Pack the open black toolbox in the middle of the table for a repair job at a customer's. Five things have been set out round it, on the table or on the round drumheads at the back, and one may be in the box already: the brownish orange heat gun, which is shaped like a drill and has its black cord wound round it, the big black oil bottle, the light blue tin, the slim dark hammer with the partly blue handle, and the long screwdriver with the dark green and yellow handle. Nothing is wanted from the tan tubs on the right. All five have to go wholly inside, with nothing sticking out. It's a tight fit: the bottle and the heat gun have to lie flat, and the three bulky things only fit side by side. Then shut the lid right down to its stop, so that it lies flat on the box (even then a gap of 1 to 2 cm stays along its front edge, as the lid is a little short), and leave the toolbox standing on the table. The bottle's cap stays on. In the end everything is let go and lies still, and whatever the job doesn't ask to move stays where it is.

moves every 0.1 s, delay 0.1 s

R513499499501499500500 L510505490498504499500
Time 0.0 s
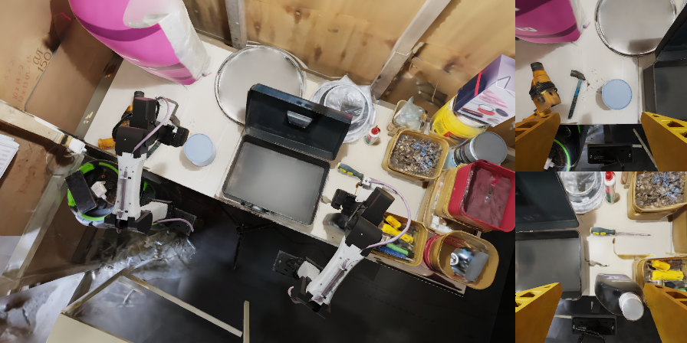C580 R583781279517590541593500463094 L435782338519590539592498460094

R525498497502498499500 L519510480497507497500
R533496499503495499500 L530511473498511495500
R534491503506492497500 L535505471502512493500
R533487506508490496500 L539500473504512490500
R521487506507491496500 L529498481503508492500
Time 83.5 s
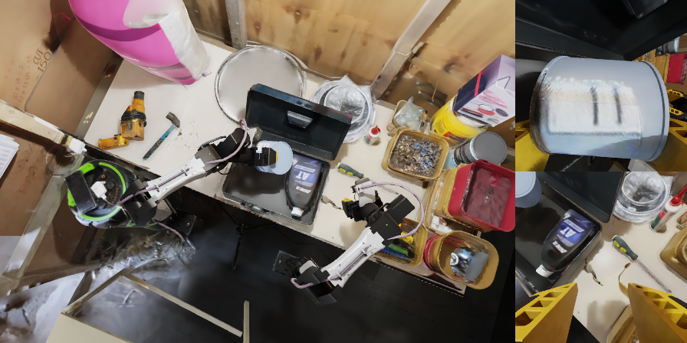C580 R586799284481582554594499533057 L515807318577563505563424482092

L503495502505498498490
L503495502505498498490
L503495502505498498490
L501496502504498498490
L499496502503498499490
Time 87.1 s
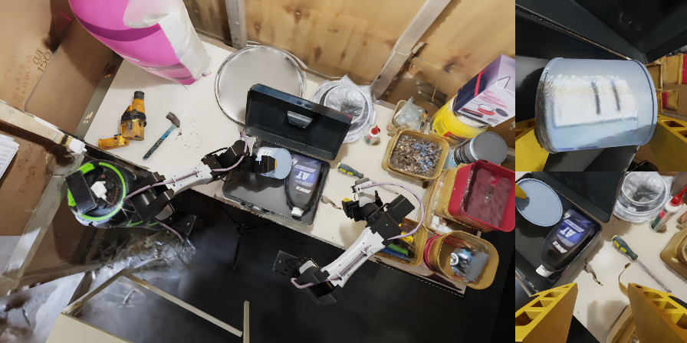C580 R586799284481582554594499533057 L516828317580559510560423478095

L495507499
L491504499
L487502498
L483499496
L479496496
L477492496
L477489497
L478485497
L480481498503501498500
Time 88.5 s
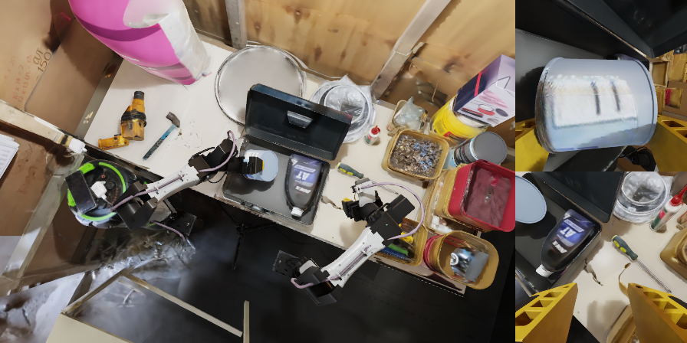C580 R586799284481582554594499534057 L503825314575565507565426483095

L490469500505502494500
L496473501505502494500
L499477501505503494500
L500478501505502494500
L500477501505502494500
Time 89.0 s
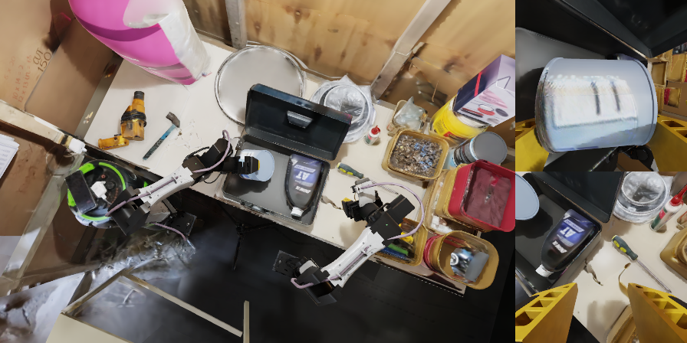C580 R586799284481582554594499534057 L500823314575566508566427483095

L500477501504502494500
L500480500504502495500
L501486500503502496500
L502492500
L502495501
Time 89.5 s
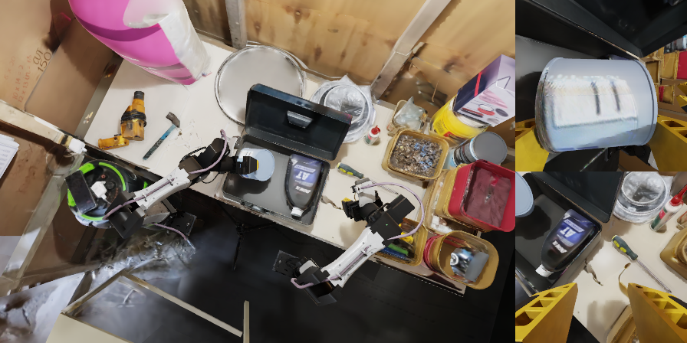C580 R586799284481582554594499534057 L499818314578562508562425480095

L502496502
L501496502
L501496502
L502496502
L502496502
L502496502
L501497502
L501498501
hold
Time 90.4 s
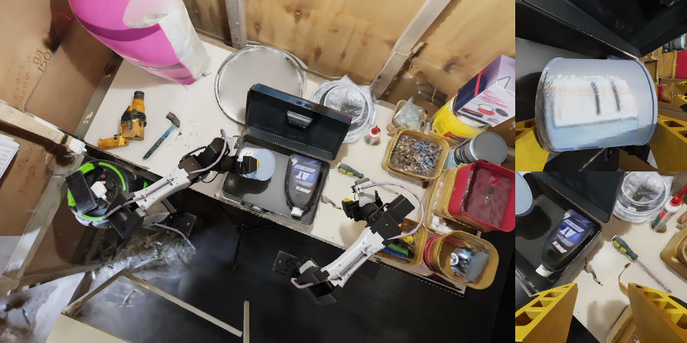C580 R586799284481582554594499534057 L500817314578561508562424479095

hold
L501499500500500500466
L501499500500500500466
L500500500500500500467
hold
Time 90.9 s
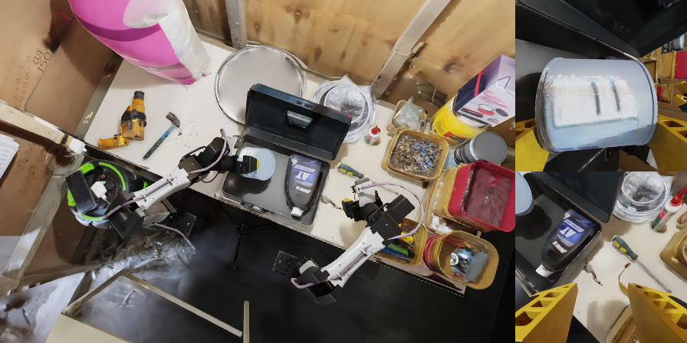C580 R586799284481582554594499534057 L500817314579561509561424479094

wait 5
L505509490497500502490
L510516481495500503490
L518520476495500503490
L520525476495500503490
L511529484494498505490
L504538490494496507490
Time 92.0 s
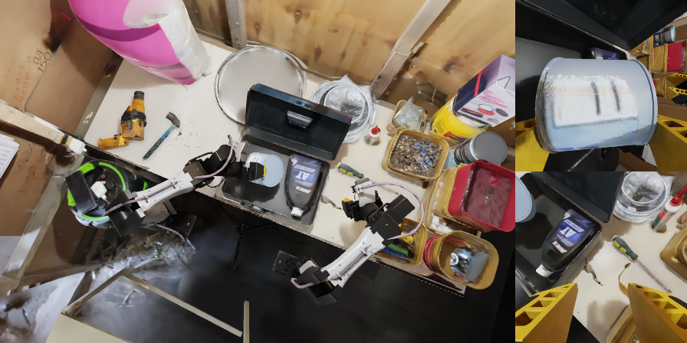C580 R586799284481582554594499534057 L507814308582557505556421475094

L502542493495495507490
L500540494496495507490
L499540495496496507490
L498538497497496506490
L499536498497496506490
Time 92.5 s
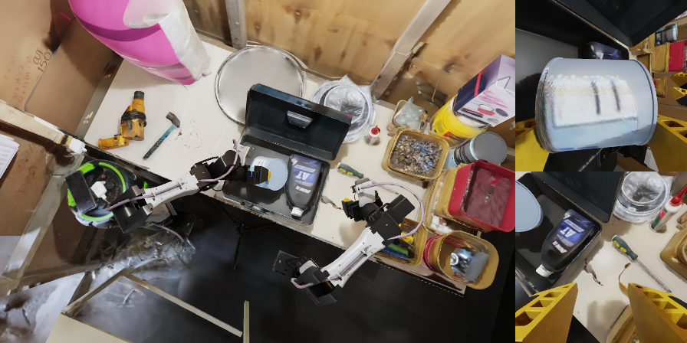C580 R586799284481582554594499533057 L511819306583555505555420476094

L498536497498497508490
L499534497499497508490
L498534497499497509490
L496534497499497509490
L495533498499497510490
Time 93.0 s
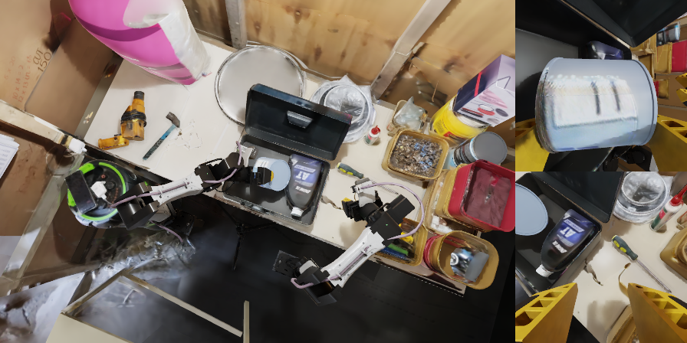C580 R586799284481582554594499533057 L513823306583556506556421476094

L494529498499497509490
L494526498499497508490
L494524498499497507490
L494524498499498507490
L493523498499498507490
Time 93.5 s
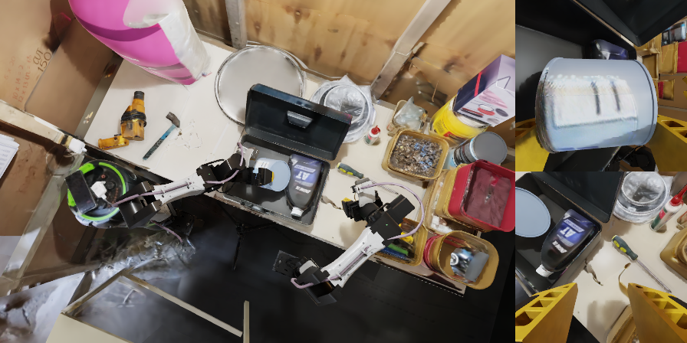C580 R586799284481582554594499533057 L514825306581558507558422476094

L494523498498498507490
L494521498499498506490
L494516498499498504490
L495511499499499503490
L495511498498499503490
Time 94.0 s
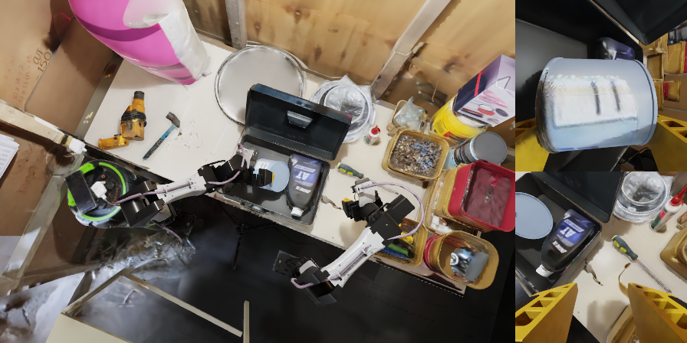C580 R586799284481582554594499533057 L513828305580560508560424476094

L495510498498499503490
L495510498498499503490
L495510498498499503490
L495510498499500503490
L495510498499500503490
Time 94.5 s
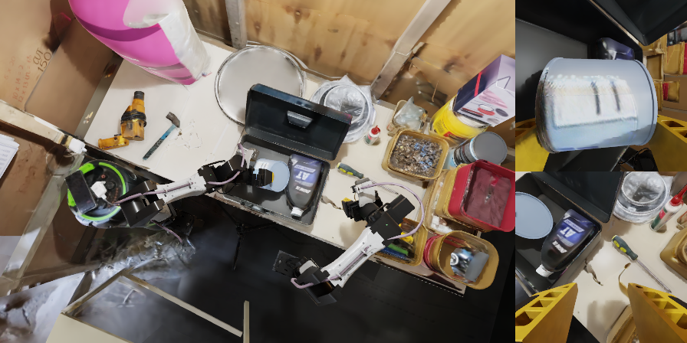C580 R586799284481582554594499533057 L513828305580560508560423477094

L495509498499500503490
L496509498499500503490
L496509499499500503490
L496509499499500503490
L496509499499500503490
L497508499
L497507499
L497507499
L497507499
L497507499
L497507499
L497507499
L497507499
L497507499
L497507499
L497507499499500502514
L497507499
